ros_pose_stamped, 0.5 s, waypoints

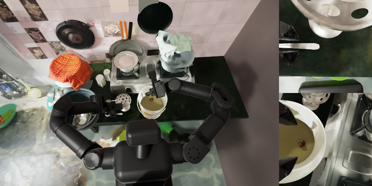R 452 -108 265, 39 10 -92, 26 -97 0, 70. L 403 205 20, 11 -23 -97, -99 -2 -10, 25. Camera -97 5 1289, 48 -1 -88, -6 -100 -2
right_pose: {position: {x: 0.4524, y: -0.1084, z: 0.2653}, orientation: {x: -0.970, y: -0.128, z: -0.203, w: 0.027}}
right_gripper: {position: 0.0698}
left_pose: {position: {x: 0.4028, y: 0.2049, z: 0.0200}, orientation: {x: 0.704, y: -0.699, z: 0.118, w: 0.043}}
left_gripper: {position: 0.0247}

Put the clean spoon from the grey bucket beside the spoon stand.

right_pose: {position: {x: 0.4526, y: -0.1087, z: 0.2654}, orientation: {x: -0.970, y: -0.128, z: -0.203, w: 0.027}}
right_gripper: {position: 0.0699}
left_pose: {position: {x: 0.3790, y: 0.2102, z: 0.0735}, orientation: {x: 0.704, y: -0.699, z: 0.118, w: 0.043}}
left_gripper: {position: 0.0256}
